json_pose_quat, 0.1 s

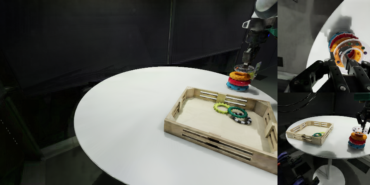R 566 -218 111, 1 -2 -100, -12 99 -3, 23. Camera 281 573 350, 76 -43 -48, -51 -86 -5
{"arm": {"position": [0.566, -0.218, 0.111], "rotation": [0.002, -0.059, 0.998, -0.013], "gripper": 0.023}}

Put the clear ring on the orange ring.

{"arm": {"position": [0.574, -0.217, 0.100], "rotation": [0.000, -0.059, 0.998, 0.003], "gripper": 0.000}}
